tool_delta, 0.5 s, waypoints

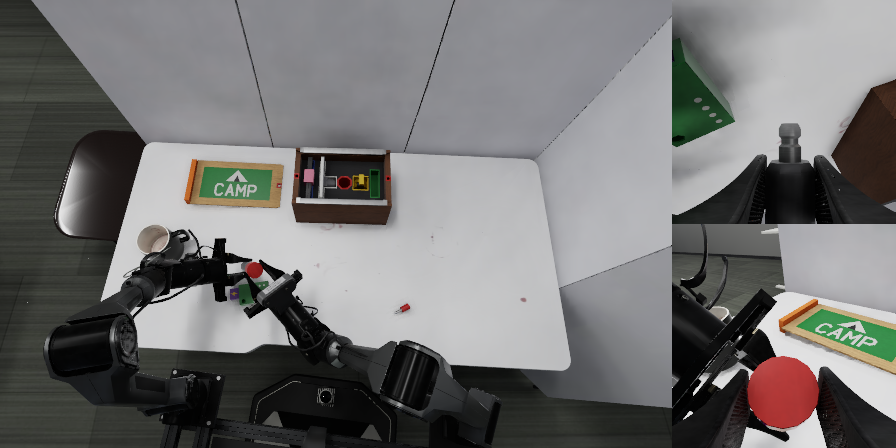R -181 838 225, -66 14 74, 75 14 65, 36. L -220 906 254, 65 70 30, -1 -39 92, 25. Camera 996, 0 93 38, 100 0 0

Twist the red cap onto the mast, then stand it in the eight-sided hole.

R498501498499498505464 L500499500501500502476
